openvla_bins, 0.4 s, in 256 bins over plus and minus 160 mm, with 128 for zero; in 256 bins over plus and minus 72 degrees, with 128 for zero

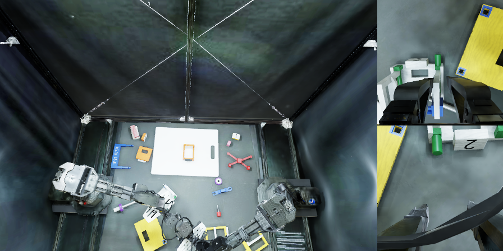R -39 465 1072, -55 -18 82, 71 -62 34, 30. L -135 398 1122, 2 47 88, -70 63 -33, 20. Camera 1254, 3 -42 -91

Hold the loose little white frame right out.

128 129 128 128 128 128 121 128 128 128 128 128 128 0
